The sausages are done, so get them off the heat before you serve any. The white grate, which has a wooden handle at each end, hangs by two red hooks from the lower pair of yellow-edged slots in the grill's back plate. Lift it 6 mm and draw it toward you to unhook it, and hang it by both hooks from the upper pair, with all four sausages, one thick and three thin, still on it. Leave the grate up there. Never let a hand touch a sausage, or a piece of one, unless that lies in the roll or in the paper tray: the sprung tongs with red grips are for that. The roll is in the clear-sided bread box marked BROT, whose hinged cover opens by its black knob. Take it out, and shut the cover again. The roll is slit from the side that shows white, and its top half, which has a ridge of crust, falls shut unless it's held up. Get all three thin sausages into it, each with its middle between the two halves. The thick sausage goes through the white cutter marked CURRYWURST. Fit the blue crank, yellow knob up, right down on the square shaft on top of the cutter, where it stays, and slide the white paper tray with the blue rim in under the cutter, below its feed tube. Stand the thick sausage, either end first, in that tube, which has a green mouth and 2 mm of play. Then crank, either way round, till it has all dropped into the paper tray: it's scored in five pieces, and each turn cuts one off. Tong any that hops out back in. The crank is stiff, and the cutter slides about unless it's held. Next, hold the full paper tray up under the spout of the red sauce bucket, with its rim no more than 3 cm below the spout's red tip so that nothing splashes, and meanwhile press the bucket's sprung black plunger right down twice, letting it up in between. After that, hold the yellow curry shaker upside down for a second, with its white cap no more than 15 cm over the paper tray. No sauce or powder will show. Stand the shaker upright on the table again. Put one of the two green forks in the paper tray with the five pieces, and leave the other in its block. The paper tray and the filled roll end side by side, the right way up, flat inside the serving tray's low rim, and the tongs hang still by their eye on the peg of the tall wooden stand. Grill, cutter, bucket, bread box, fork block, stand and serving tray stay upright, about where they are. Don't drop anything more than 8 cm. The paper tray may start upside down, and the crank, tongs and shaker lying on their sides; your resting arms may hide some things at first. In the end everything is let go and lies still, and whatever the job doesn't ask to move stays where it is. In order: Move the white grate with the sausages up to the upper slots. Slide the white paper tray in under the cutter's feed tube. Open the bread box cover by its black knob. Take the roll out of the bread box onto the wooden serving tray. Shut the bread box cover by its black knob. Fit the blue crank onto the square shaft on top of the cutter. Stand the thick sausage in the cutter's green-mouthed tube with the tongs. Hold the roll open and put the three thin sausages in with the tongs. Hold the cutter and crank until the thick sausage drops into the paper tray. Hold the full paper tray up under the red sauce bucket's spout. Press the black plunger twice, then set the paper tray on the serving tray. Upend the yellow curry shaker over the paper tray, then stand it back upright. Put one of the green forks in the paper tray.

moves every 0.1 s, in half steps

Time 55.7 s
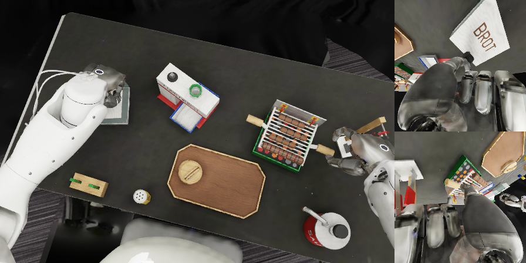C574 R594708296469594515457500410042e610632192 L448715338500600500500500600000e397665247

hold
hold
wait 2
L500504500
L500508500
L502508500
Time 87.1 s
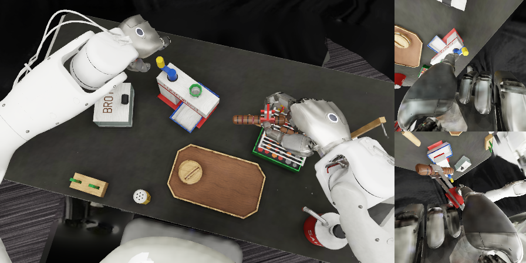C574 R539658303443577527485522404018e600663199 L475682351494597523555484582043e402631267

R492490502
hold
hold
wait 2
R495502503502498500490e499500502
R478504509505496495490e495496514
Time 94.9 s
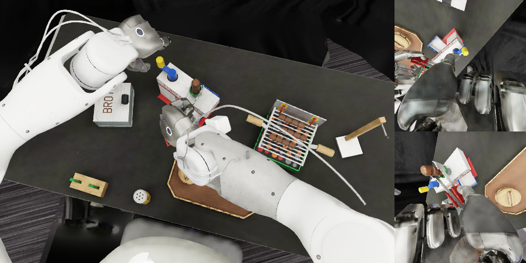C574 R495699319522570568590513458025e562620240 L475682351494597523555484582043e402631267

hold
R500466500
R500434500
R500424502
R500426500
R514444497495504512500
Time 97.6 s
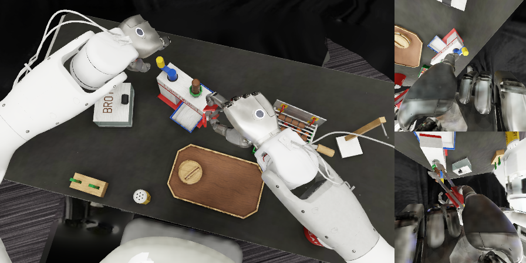C574 R515676311445575537506548412025e596656210 L475682351494597523555484582043e402631267

R617540490476536539500e523566414
R621544483477538532500e518552411
R620548475479536526500e516540414
R614548469482532521500e513528419
R603542467483528516500e511516427
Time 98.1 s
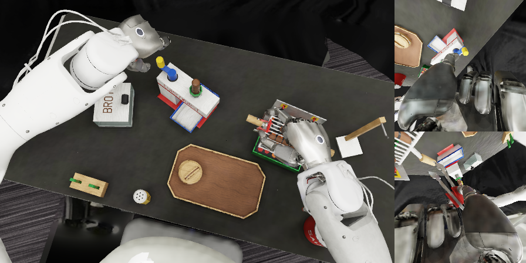C574 R544686306438567542469529409025e601668189 L475682351494597523555484582043e402631267

R589536468484524512500e508508438
R569528471489518507500e505504452
R550522478493512504500e504500464
R528512487495508503500e504498481
R509504496e501500494
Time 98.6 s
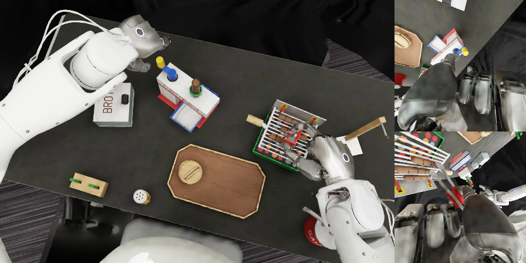C574 R561693299441567545453518413025e602669178 L475682351494597523555484582043e402631267

hold
hold
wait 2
R502506501499498496500
R505512505498496492500
R503514505
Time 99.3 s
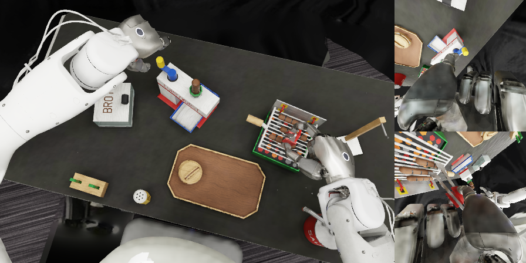C574 R561694300442569544454518413025e602669178 L475682351494597523555484582043e402631267

R501518504
R500510502
R500508500
R500514502
R500510502500500500474
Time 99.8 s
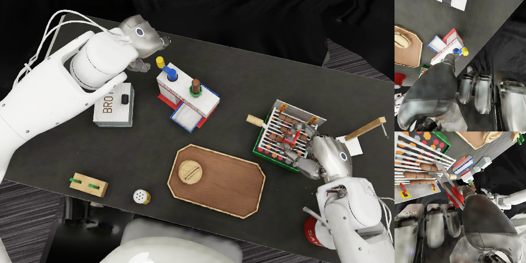C574 R562698301442569544455518413020e601670179 L475682351494597523555484582043e402631267

R500502500500500500474
R500500500500500500489
R500500500500500500489
R500500500500500500489
R497468495
R496436491
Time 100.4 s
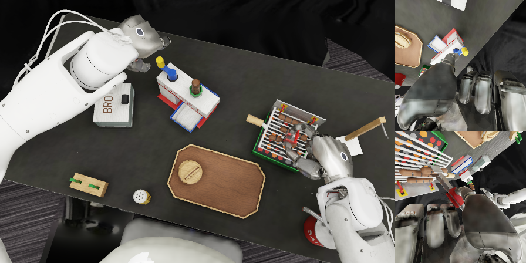C574 R561693300442569544455518412014e602669178 L475682351494597523555484582043e402631267

R501458496
R500492498
hold
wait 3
L509468471499502504500
L519434444496504509500
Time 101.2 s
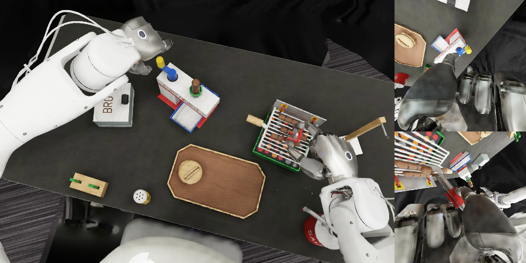C574 R561690299442569544455518413014e603668178 L477677346492597522557487581043e401630267

L520424440496504511537
L520426440496504511537
L511458469497502505517
L501490496
hold
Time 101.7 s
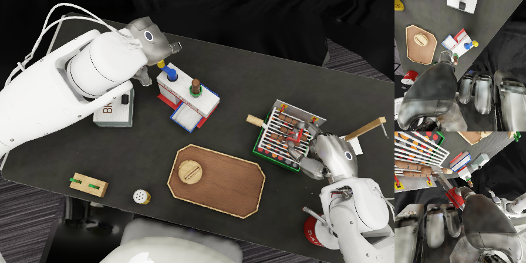C574 R561690299442569544455518413015e603668178 L480666337487597520559492580079e400625267

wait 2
L502512493e500506500
L512544474499502504500e502524501
L525578449498504509500e506546501
L530598427498504509500e505562497
L529602415498504509500e504570489
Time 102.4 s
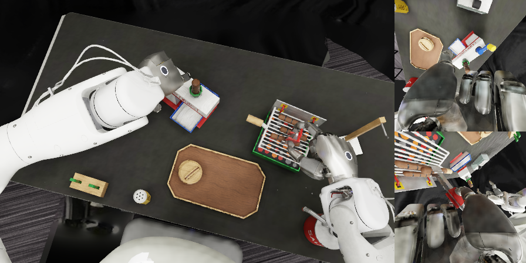C574 R561690299442569544455518413015e603668178 L485683324482596519562496579079e401636265

L526592410498504507500e503570485
L522574412e499564480
L514552431e497552480
L507530459e499530486
L503510485e499510494
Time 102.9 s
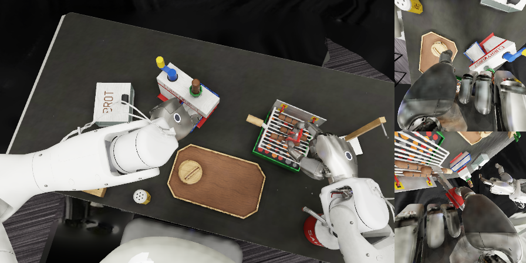C574 R561690299442569544455518413015e603668178 L489698307480596518563498578079e401649261

hold
hold
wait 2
L504514493e503512497
L517548467500502502500e513542487
L530580437e524576472
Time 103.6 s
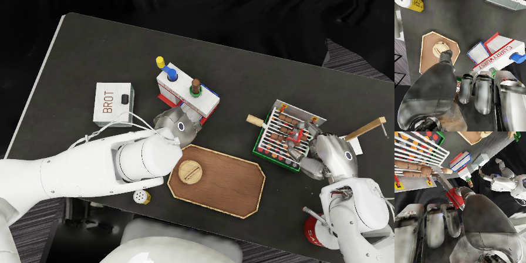C574 R561690299442569544455518413015e603668178 L492705301479596519563498578079e403655259

L535594415496502501500e528594454
L531590408496498499500e527594440
L525570416495496497500e522578439
L516542445e514548456
L506516480e506518482
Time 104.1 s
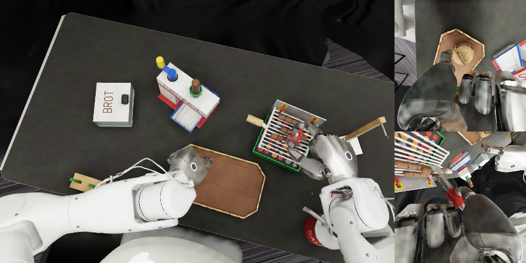C574 R561690299442569544455518413015e603668178 L498723283480597516562500578079e408674247

hold
hold
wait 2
L499512502500494500500
L499522506500490500500
L503518503500494500500
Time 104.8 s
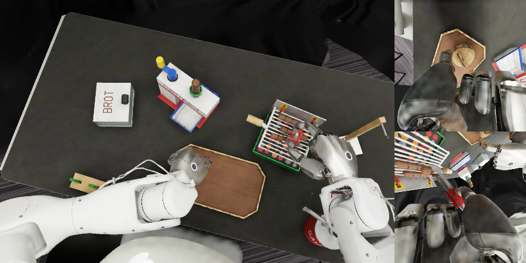C574 R561690299442569544455518413015e603668178 L498726284479597515559500581079e409676245

L500518502e501490512
L497522503e495486515
L495522505
L497522503
L498510500
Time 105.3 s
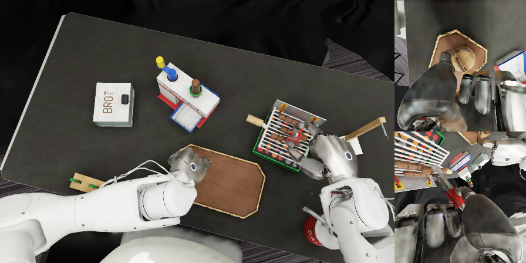C574 R561690299442569544455518413015e603668178 L498731284479597515558500581079e409675247

L500502500500500500460
L500500500500500500460
L500500500500500500460
L500500500500500500460
L500500500500500500460
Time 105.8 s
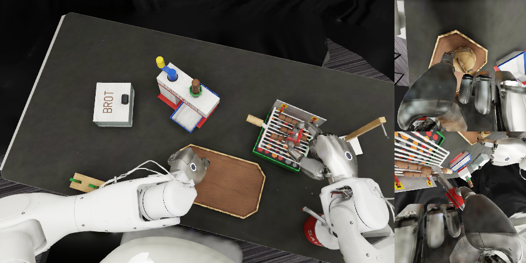C574 R561690299442569544455518413015e603668178 L498731284479597515558500581065e408674247

L500496500487500491490
L499492502477500481490
L495490505474500477490e469472509
L495490505474500479490e471472507
L494492508474498479490
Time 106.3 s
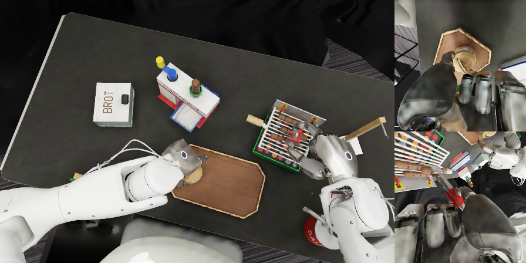C574 R561690299442569544455518413015e603668178 L497729285496600493559507580065e403669248

L493492506474498477490
L493494506474500479490
L496494507474500479490
L496494507474500479490
L494496508476500479490
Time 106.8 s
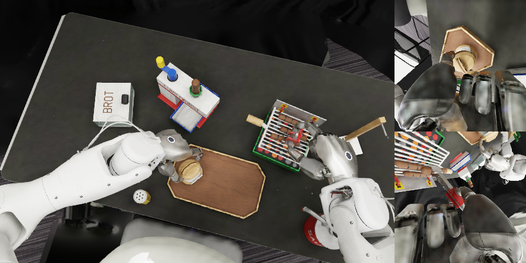C574 R561690299442569544455518413015e603668178 L496727286514595471561515578065e399666248

L497498505487500487490
L497498503487500489490
L497496505479500482490
L497498505485500487490
L497498505485500487490
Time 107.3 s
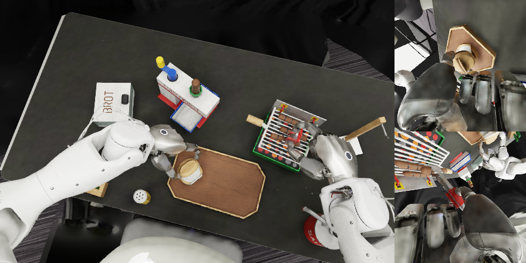C574 R561690299442569544455518413015e603668178 L494727288528585455564519575065e399666248

L497498505479500482490
L497498505485500487490
L497498505485500487490
L497498505479500482490
L499498504485500487490
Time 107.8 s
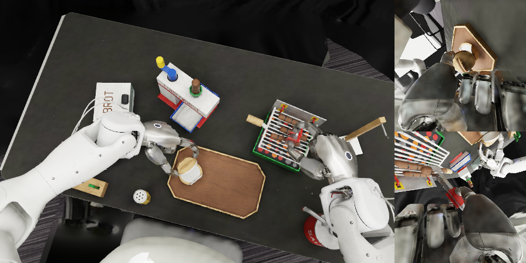C574 R561690299442569544455518413015e603668178 L493727289539571441567522571065e401667248

L497500505485500487490
L497500505479500482490
L499500504485498487490
L500498502495500495490
hold
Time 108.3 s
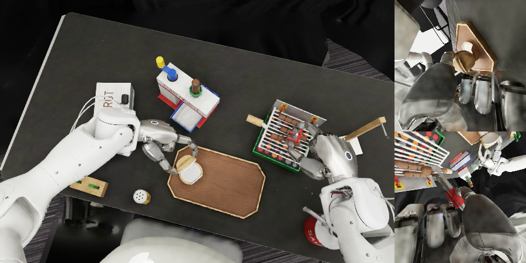C574 R561690299442569544455518413014e603668178 L493726290545560434569524569065e404669249

hold
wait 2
R484480494500484500490
R466460488500468500490
R480472494500480500490
R498494500
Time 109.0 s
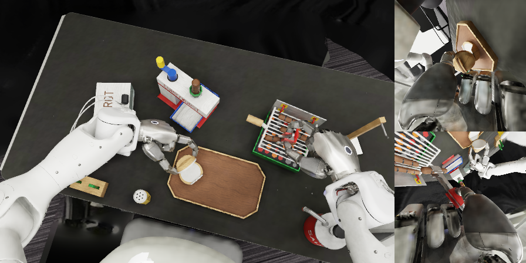C574 R557685298437569535468518407014e603666180 L493726290545560434569524569065e404669249

hold
hold
hold
R485506499500496500490e497504505
R452522497500482500490e490514519
R413540490500466502490e480524536
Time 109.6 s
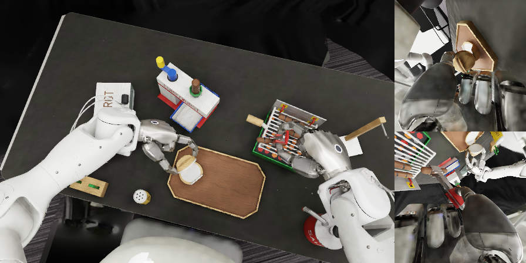C574 R549689297433569528477517404014e601668183 L493726290545560434569524569065e404669249

R380552479500452502490e470530548
R359560468499442502490e463532558
R353558453499438502490e457530562
R362552440498438500490e456526558
R384544437496444499490e459520551
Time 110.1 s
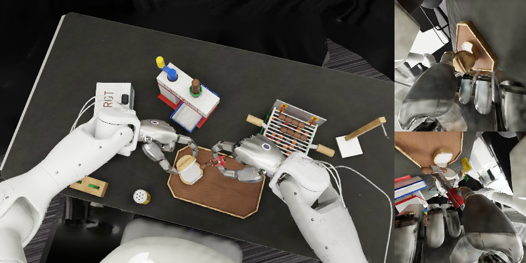C574 R513705285428568487531515406014e592676197 L493726290545560434569524569065e404669249

R415532446498456500490e466514539
R451518467498474500490e481508523
R483506490500492500490e494502508
hold
hold
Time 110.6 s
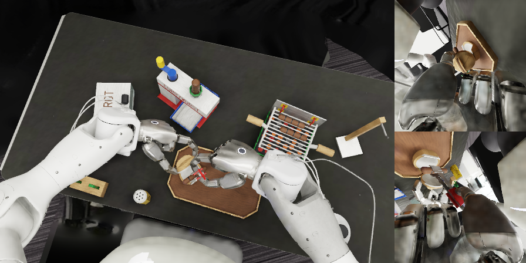C574 R504708279431568475546515412014e587678202 L493726290545560434569524569065e404669249

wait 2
R497512503
R495522505
R493524506
R493522506
R495514503
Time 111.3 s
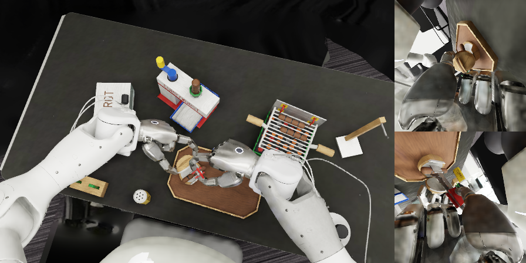C574 R503713280431568476546515412014e585679204 L493726290545560434569524569065e404669249

R498506500500500500514e504492507
R500502500500500500513e506490507
R502498501500500500508
hold
hold
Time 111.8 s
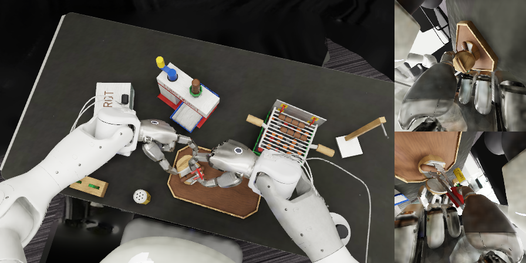C574 R503714280431568475546515412022e586677204 L493726290545560434569524569065e404669249

hold
hold
R508462490
R516426480
R514454490
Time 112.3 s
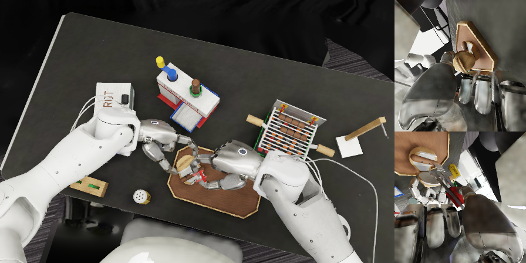C574 R505705278431568475546515413022e589675202 L493726290545560434569524569065e404669249

R504492499
hold
hold
hold
hold
